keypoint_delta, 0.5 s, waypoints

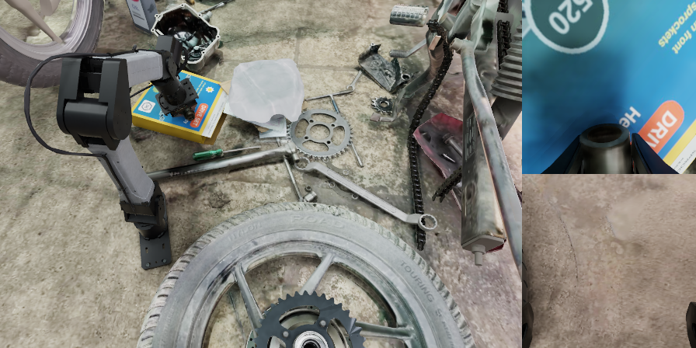R 197 470 -420, 48 87 10, 22 -1 -98, 98. L -221 713 683, 9 94 33, 87 -24 43, 30. Camera 779, -1 84 54, 100 1 0

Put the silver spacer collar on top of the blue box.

R500500500499500505501500496 L499486500518494512477504493
